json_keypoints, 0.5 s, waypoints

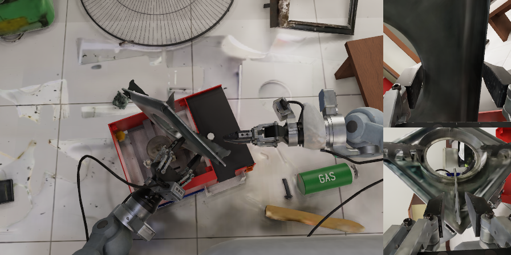R 349 -24 307, -2 99 -15, 6 -15 -99, 25. L 357 52 236, 75 -66 8, -45 -59 -67, 61. Camera 105 62 1183, 30 -1 -96, -2 -100 0
{"right": {"points": [351.5, -142.6, 324.7, 347.7, -20.6, 329.4, 350.6, -27.2, 284.6]}, "left": {"points": [267.0, 130.8, 226.4, 338.5, 27.8, 208.9, 374.7, 75.3, 263.0]}}

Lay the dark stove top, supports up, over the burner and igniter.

{"right": {"points": [351.1, -142.6, 324.4, 347.6, -20.7, 329.0, 350.4, -27.1, 285.1]}, "left": {"points": [267.3, 113.2, 223.1, 348.0, 22.4, 226.8, 364.7, 46.8, 252.9]}}
